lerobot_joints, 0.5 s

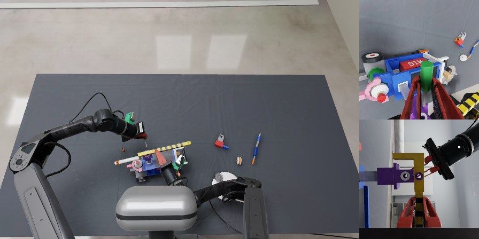R joints -3 159 -44 -130 -82 163, 391 39 244, 88 47 2, -1 -2 100, 12. L joints -42 146 -76 -6 59 -77, 470 97 230, 8 -51 -86, 16 -85 51, 12. Camera 65 -30 1208, 45 -3 -89, -3 -100 2
{"right_j1.pos": -2.7, "right_j2.pos": 159.3, "right_j3.pos": -43.9, "right_j4.pos": -129.7, "right_j5.pos": -81.6, "right_j6.pos": 162.6, "right_grip.pos": 12, "left_j1.pos": -41.6, "left_j2.pos": 146.2, "left_j3.pos": -75.7, "left_j4.pos": -6.4, "left_j5.pos": 59.0, "left_j6.pos": -77.5, "left_grip.pos": 13}

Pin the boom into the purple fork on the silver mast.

{"right_j1.pos": -3.5, "right_j2.pos": 159.1, "right_j3.pos": -44.5, "right_j4.pos": -130.3, "right_j5.pos": -80.8, "right_j6.pos": 162.9, "right_grip.pos": 0, "left_j1.pos": -41.6, "left_j2.pos": 146.2, "left_j3.pos": -75.7, "left_j4.pos": -6.4, "left_j5.pos": 59.0, "left_j6.pos": -77.5, "left_grip.pos": 0}
